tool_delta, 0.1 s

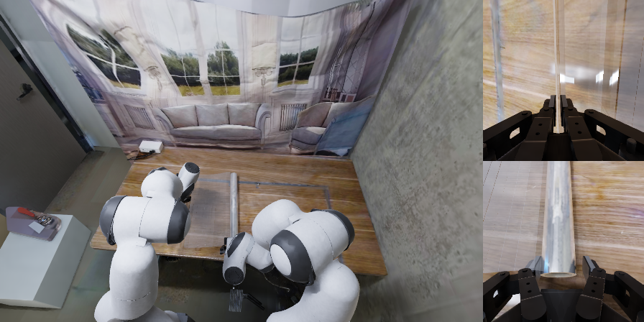R -15 1115 417, -1 79 62, 100 0 1, 51. L -335 1066 627, -40 92 0, 92 40 1, 6. Camera 1145, 1 75 66, 100 -2 0

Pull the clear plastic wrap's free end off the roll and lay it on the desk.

R502499501500500500499 L505490497509500500494
